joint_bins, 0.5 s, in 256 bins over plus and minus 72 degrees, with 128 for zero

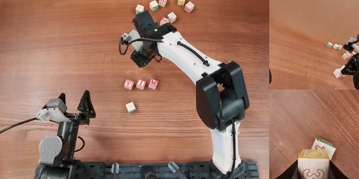R joints 29 127 102 -46 -8 -18, 427 18 59, 19 27 -94, 75 -66 -3, 30. L joints -8 1 1 -6 -3 -23, 240 227 177, 99 -7 -9, -3 -92 39, 91. Camera 64 30 783, 30 1 -95, -1 -100 -2

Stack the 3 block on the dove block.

128 128 127 130 128 128 70 128 128 128 128 128 128 255
